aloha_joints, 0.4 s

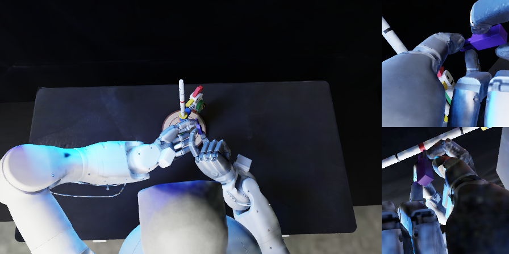R joints -1 -16 68 110 130 -38 -16, 426 -31 256, 97 23 1, 10 -42 -90, 28, tips -47 -76 201, -45 -113 201, -26 -75 100, -5 -78 94, 13 -85 83. L joints 116 -32 -52 111 80 8 19, 463 -20 256, 47 -81 34, 7 -36 -93, 10, tips -39 86 192, -40 104 193, -25 76 99, -4 79 94, 15 84 84. Camera 67 -8 1231, 36 0 -93, -1 -100 -1
[2.028, -0.563, -0.912, 1.929, 1.391, 0.139, 0.323, 0.11, -0.039, 0.086, 0.192, -0.040, 0.104, 0.193, -0.025, 0.076, 0.099, -0.004, 0.079, 0.094, 0.015, 0.084, 0.084, -0.010, -0.283, 1.186, 1.928, 2.270, -0.661, -0.283, 0.29, -0.047, -0.076, 0.201, -0.045, -0.113, 0.201, -0.026, -0.075, 0.100, -0.005, -0.078, 0.094, 0.013, -0.085, 0.083]

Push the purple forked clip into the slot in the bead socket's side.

[2.028, -0.563, -0.911, 1.929, 1.391, 0.139, 0.323, 0.00, -0.039, 0.086, 0.192, -0.040, 0.104, 0.193, -0.025, 0.077, 0.099, -0.004, 0.079, 0.094, 0.015, 0.084, 0.084, 0.014, -0.275, 1.183, 1.909, 2.277, -0.662, -0.275, 0.31, -0.046, -0.076, 0.201, -0.045, -0.113, 0.201, -0.026, -0.075, 0.100, -0.005, -0.078, 0.094, 0.013, -0.085, 0.083]
